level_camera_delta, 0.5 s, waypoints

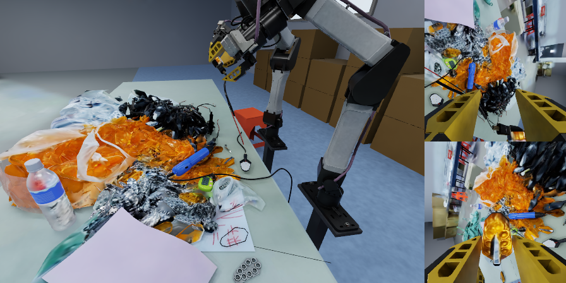R 14 81 733, -76 62 -18, 45 71 55, 46. L 19 88 569, -78 63 2, -60 -75 29, 56. Camera 503, 0 49 87, 100 1 0

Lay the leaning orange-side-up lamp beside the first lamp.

R490478474467519505489 L520462534532494512499
